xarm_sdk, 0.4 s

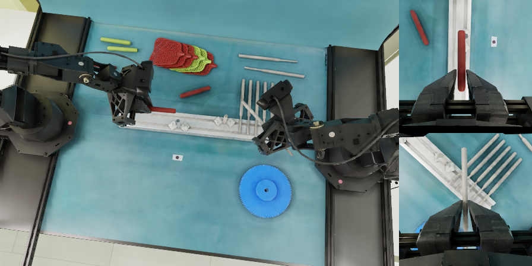R 26 -188 147, 36 32 -87, 70 -72 3, 8. L 42 132 144, -2 -54 -84, -100 -3 4, 12. Camera -239 -27 897, 29 2 -96, 11 -99 1
right.set_servo_cartesian([26.2, -187.7, 146.6, 178.2, -29.0, 45.2])
right.set_gripper_position(115)
left.set_servo_cartesian([42.1, 131.5, 143.6, 177.2, -32.4, -86.7])
left.set_gripper_position(163)

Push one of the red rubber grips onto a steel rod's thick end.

right.set_servo_cartesian([-12.8, -158.2, 159.3, 178.8, -31.3, 58.0])
right.set_gripper_position(0)
left.set_servo_cartesian([-11.4, 118.7, 156.5, 179.5, -33.3, -81.6])
left.set_gripper_position(0)
